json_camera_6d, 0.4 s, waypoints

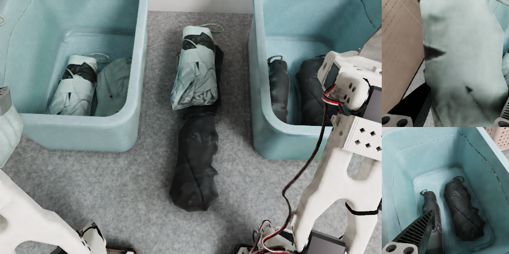R 198 -74 402, 22 -38 90, 93 36 -8, 84. L -242 -28 319, -55 -35 75, 83 -20 52, 64. Camera 563, 1 -40 -92
{"right": {"position": [0.198, -0.074, 0.402], "rotation": [0.289, -0.856, -0.429, 0.931, 0.355, -0.081], "gripper": 0.084}, "left": {"position": [-0.242, -0.028, 0.319], "rotation": [0.032, -0.915, -0.402, 0.831, -0.199, 0.519], "gripper": 0.064}}

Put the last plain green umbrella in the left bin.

{"right": {"position": [0.126, -0.024, 0.402], "rotation": [0.401, -0.881, -0.249, 0.915, 0.396, 0.074], "gripper": 0.084}, "left": {"position": [-0.232, -0.109, 0.383], "rotation": [0.130, -0.898, -0.420, 0.920, -0.048, 0.389], "gripper": 0.040}}
